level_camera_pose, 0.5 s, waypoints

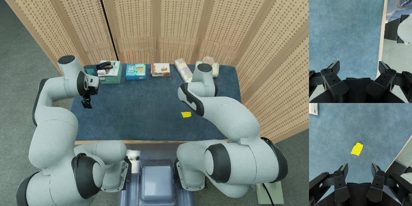R 240 910 535, 2 100 2, 53 0 -85, 52. L -370 824 492, -1 100 -2, 3 -2 -100, 85. Camera 1138, 0 87 50, 100 0 0
R560728384502600502553500415052 L407706373499600498503498400085

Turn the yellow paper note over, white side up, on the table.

R563749387501600501590500457052
